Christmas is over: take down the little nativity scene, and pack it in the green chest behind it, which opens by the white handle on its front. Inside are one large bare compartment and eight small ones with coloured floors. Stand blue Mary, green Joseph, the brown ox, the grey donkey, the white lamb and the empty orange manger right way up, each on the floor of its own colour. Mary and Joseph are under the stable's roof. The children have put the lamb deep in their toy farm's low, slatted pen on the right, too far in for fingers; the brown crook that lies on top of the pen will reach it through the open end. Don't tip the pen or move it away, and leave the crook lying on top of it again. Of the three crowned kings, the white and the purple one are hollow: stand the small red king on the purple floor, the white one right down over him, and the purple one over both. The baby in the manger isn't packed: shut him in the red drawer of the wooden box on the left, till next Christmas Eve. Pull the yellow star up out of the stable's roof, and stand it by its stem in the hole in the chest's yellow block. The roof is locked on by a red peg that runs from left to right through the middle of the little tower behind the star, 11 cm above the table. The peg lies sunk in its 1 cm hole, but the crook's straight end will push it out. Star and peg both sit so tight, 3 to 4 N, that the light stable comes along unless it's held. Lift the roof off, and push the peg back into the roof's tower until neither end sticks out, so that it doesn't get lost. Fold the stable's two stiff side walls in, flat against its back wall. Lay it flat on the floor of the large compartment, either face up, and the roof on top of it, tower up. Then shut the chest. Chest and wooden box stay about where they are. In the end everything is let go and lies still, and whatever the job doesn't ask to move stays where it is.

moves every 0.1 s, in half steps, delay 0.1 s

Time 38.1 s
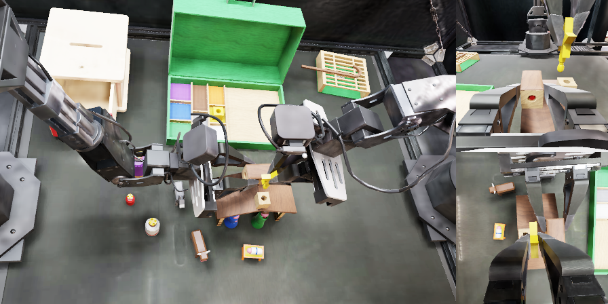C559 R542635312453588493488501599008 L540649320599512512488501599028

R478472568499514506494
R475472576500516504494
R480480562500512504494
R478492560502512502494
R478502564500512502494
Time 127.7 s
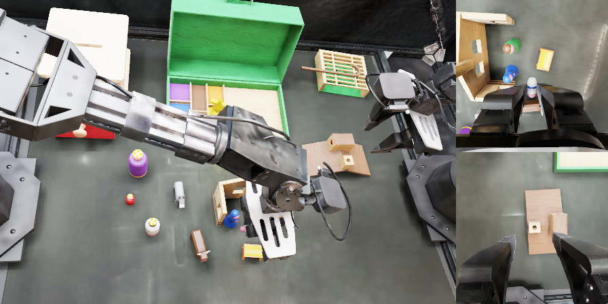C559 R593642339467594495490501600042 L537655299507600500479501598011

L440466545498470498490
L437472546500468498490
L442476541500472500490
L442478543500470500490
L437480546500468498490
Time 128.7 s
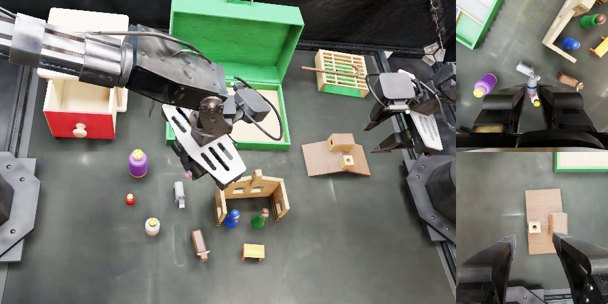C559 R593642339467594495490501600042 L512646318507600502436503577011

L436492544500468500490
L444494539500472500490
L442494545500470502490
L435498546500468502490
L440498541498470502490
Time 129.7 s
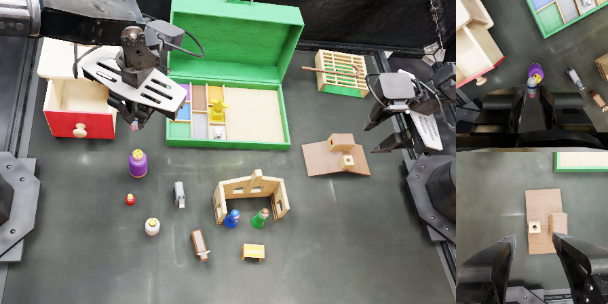C559 R593642339467594495490501600042 L488642336507600505409504541011

L442502539498470504490
L438502540500468504490
L434502542498468504490
L440502539498470504490
L442502539498470502490
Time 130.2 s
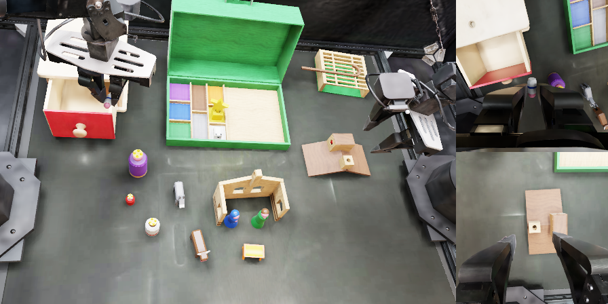C559 R593642339467594495490501600042 L475641346505600507401504516011

L447504533498474502490
L451504530498476504490
L460504524498480504490
L470518515498488504490
L481524508498492504490
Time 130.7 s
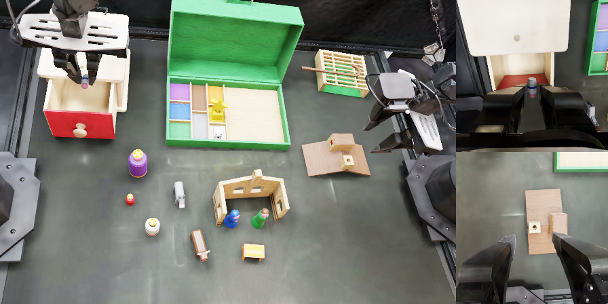C559 R593642339467594495490501600042 L465641353503600507400504498011

L487528505496496504490
L489528505496496504490
L490528503496496504490
L490526501496496504490
L490526501496498504490
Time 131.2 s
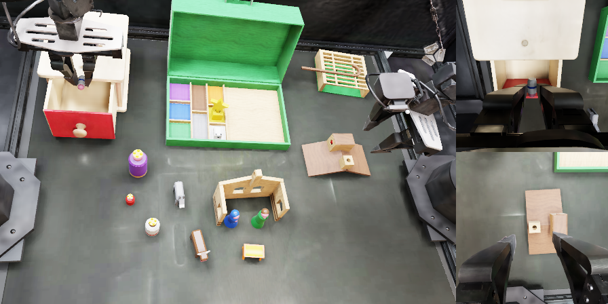C559 R593642339467594495490501600042 L463644355503600507400503494011

L490524503496498504490
L492520499496498504490
L494514497
L496512496
L496512496
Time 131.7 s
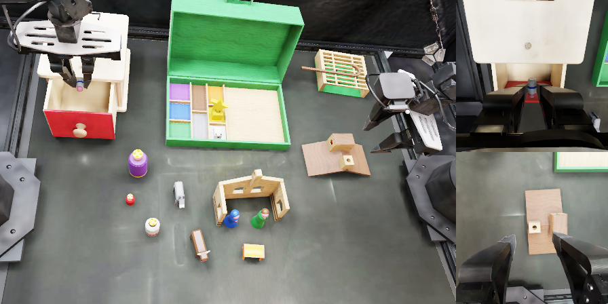C559 R593642339467594495490501600042 L462646356502600507400503492011

L496510498
L494510497
L496508498
L498504498
hold
hold
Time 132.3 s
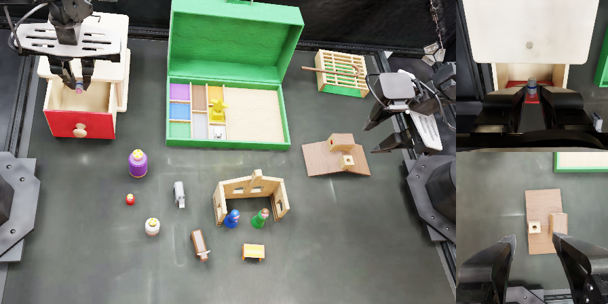C559 R593642339467594495490501600042 L462647355501600505400502492011

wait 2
L498516498
L500532496
L500546498
L500554500
L500556500
L500558502
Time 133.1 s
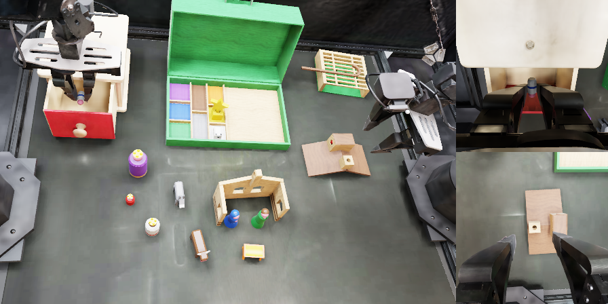C559 R593642339467594495490501600042 L462656354501600505400501493011

L502536502
L500532502
L500534500
L500534502
L500522502
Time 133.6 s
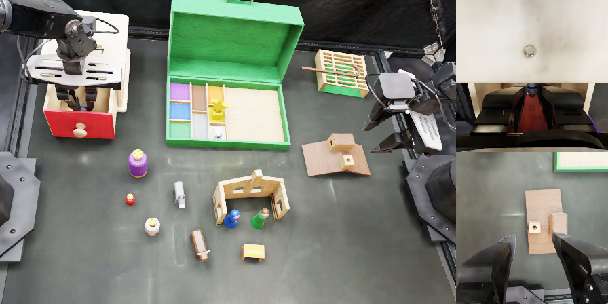C559 R593642339467594495490501600042 L462665354501600505400501493011

L500518502
L502518502
L500518500
L500518500
L500516500
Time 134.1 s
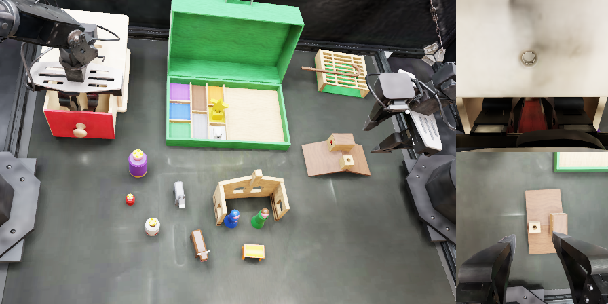C559 R593642339467594495490501600042 L462669355501600505400501494011

L500518500
L500512500
L500506500
hold
hold
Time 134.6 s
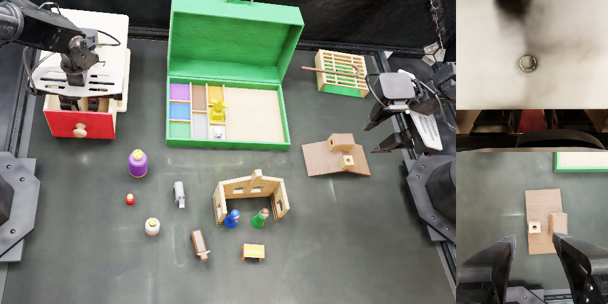C559 R593642339467594495490501600042 L462672354501600505400502494011

hold
hold
hold
R495504493502488500495 L500502500500500502514
R489506487506478499495 L500500502500500502510
R480508480510466497500 L500488500500500500508
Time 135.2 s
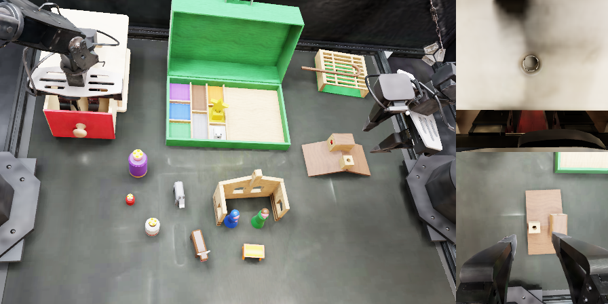C559 R593643338467594495487501599039 L462672355501600505400501492017

R472508473512458497500 L500474500
R473508471512456497500 L504462502
R470506473512456497500 L507456509
R470506473512456497500 L507468509
R470504473512454499500 L507482507
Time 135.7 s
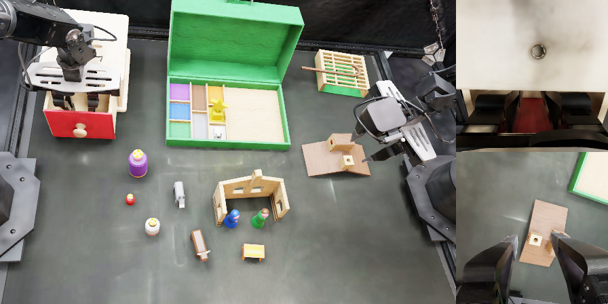C559 R588645334471596494460494591038 L461668354500600504400500492021

R470504473512454499500 L509472507502502500500
R473504471512454499500 L510456503504504502500
R473504471510456497500 L508446499504504504500
R473504471510456497500 L510444499506502505500
R473502471510456499500 L508444499506502505500
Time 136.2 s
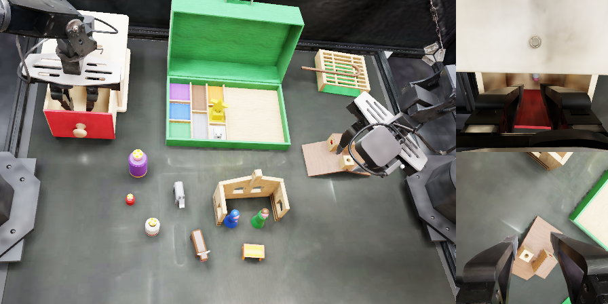C559 R581646328476597493428487569038 L461661353497600504400497492021

R475502472512454499500 L508444499506502505500
R475502472510454499500 L508444499504502504500
R475502472510454497500 L508444499505502507500
R475500472510456497500 L509442491509502511500
R475500472510456497500 L507442485513504513500
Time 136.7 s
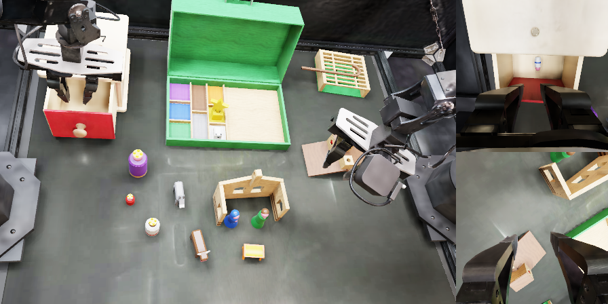C559 R575647323480598493409484538038 L461651351491599506401491492021

R477500470508454497500 L508454475522506518480
R477500472508454499500 L509466469532506521480
R477500470508454499500 L509486465541506518491
R477500470508454499500 L503504464543508514500
R477502470508454497500 L501518468544508506500
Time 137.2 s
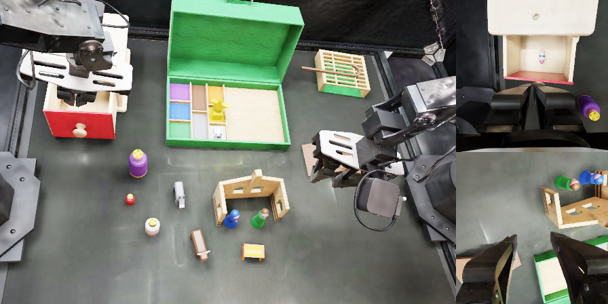C559 R570648317484599494401485503038 L462645344478594526402481490000

R475500472508454499500 L501522470544510500500
R477502472508454499500 L500526474543510494500
R477502472508454499500 L502526474543512490500
R477502470508456497500 L502526476540512484500
R477502470508456499500 L504526476538514481500
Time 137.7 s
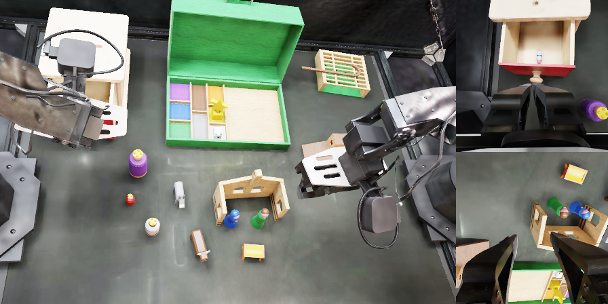C559 R563649312488599495406487468038 L463651337484582555401489488000

R479504470506454499500 L502528500532512485500
R477504472506454499500 L500530522525510488500
R477506472506454497500 L497524554514506495500
R479508470506454497500 L495518574508504501500
R488502479504470498500 L492508560
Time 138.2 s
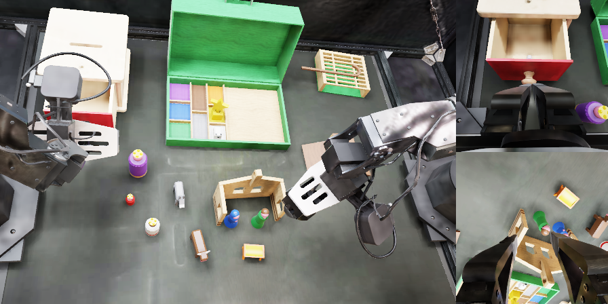C559 R558652307492600497423492437038 L464657339498572569400503493000

R488502479504472500500 L492504562
R484506478504464498500 L496500568
R488502481504470500500 L492498562
R486506479504468498500 L490498559
R482508474504462498500 L496498562
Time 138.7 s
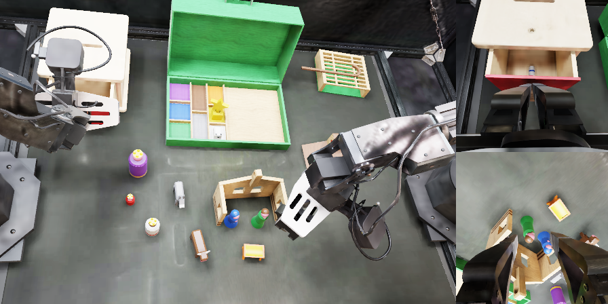C559 R554655303494600498438495422038 L462658352496572569400503492000

R480516472504456496500 L496498562
R479518470504454498500 L501496554
R479518470504454498500 L506494547
R477518470506452499500 L506492545
R479520472506454497500 L504492547
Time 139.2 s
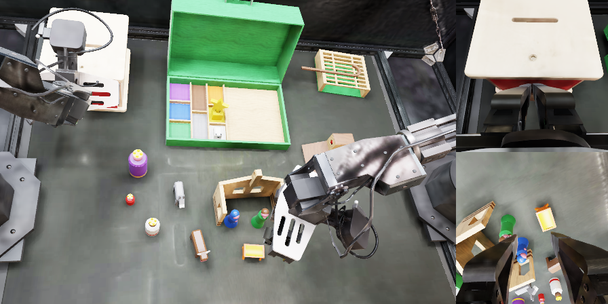C559 R548661298497600500469499405038 L461659363496572569400501493000

R479522472504454496500 L504492549
R484534478504466498500 L503492534
R490550483502476500500 L506490521
R497532488502486500500 L507492511
R501508492500492500500 L507492511
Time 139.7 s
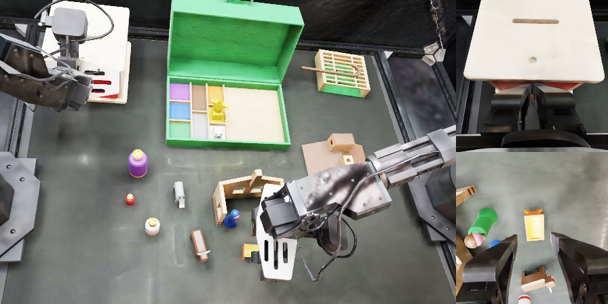C559 R544670294499600502495502400038 L460659368496572569400501493000

R505492494 L507492511
R503488494 L505490509
R502488496 L505482488
R502488496 L505476468
R502486496 L506474456
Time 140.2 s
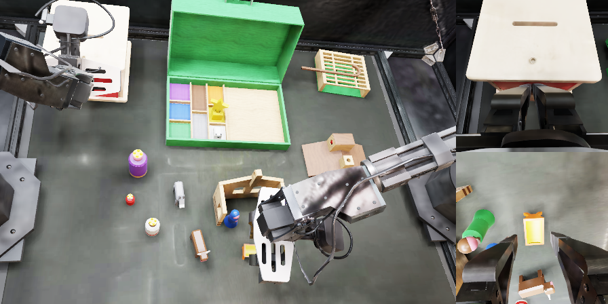C559 R544672294500600502497502400038 L460657368495571570400501493000

R502488496 L505482468
R500488498 L502488474
R500490500 L500488476
R500494500 L503490472
L504490476
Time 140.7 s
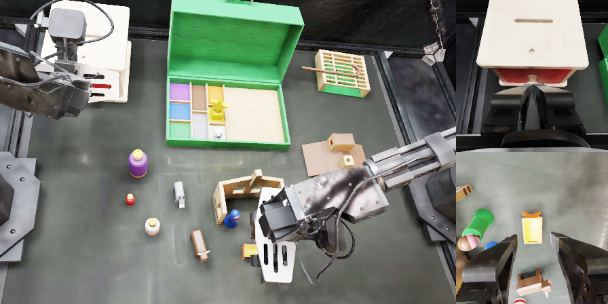C559 R544671293500600502498502400038 L461653362496571570400501493000

L504492480
L502492482
L504492482
L504492482
L503494486
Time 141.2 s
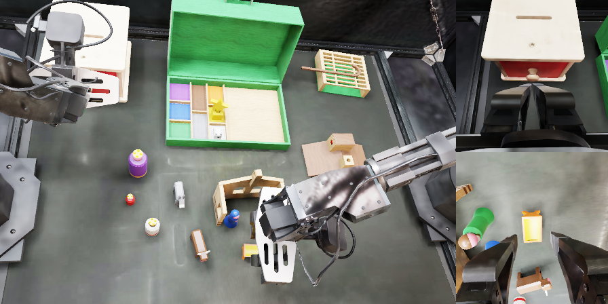C559 R544670293499600502498502400038 L461651358496571570400501493000

L503498492
L502498496
L502500496
L502500496
L502500496
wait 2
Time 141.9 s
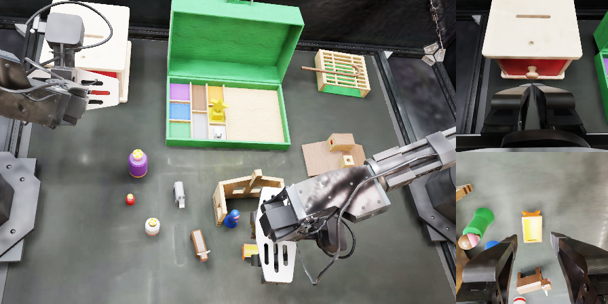C559 R544670293499600502498502400038 L461651357496571570400501493000

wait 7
R500506500
R500514502
R500518500
R502524500
R502524500
R502530502
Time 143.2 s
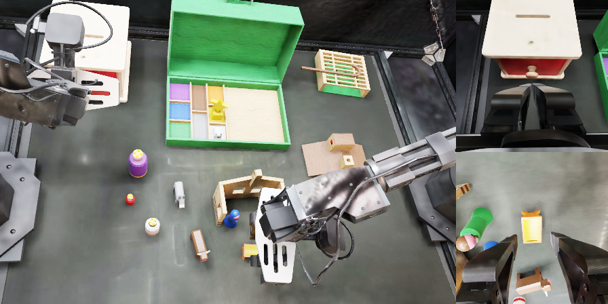C559 R544671293498600501498501400038 L462651357496571570400501493000

R502524502
R504520500
R504518502
R504518502
R504516502
R504516502
